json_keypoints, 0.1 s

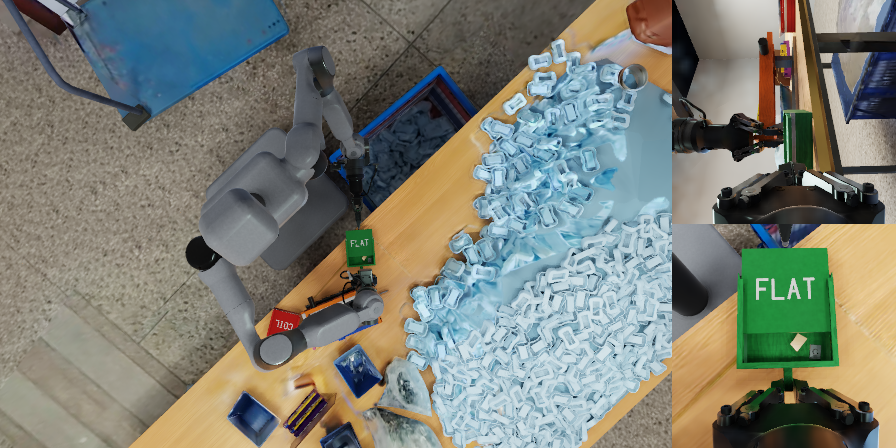R 402 78 23, -20 16 -97, 63 78 0, 9. L 276 182 30, 77 -64 0, 0 0 -100, 0. Camera 153 167 2011, 3 -2 -100, 69 72 1
{"right": {"points": [426.2, 58.9, 138.8, 393.0, 66.8, 22.9, 411.3, 89.4, 22.8]}, "left": {"points": [183.4, 258.2, 29.5, 276.0, 181.9, 19.8, 276.0, 182.0, 39.8]}}

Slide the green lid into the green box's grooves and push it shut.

{"right": {"points": [426.3, 58.9, 138.8, 395.9, 70.3, 22.9, 408.5, 85.9, 22.8]}, "left": {"points": [194.5, 249.1, 30.1, 287.1, 172.7, 20.8, 287.1, 172.8, 40.8]}}
